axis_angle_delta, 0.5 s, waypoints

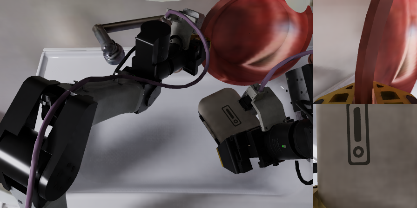R 211 -122 163, 24 45 -86, 45 -84 -31, 88. L 478 -53 149, 70 -66 -27, -64 -75 18, 13. Camera 5 2 705, 48 8 -88, 4 -100 -6

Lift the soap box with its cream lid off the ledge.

right gripper: 4.7
left position: 4.0 -5.5 0.7; rotation: 0.35 -0.85 -0.39 11.0; gripper: 0.0
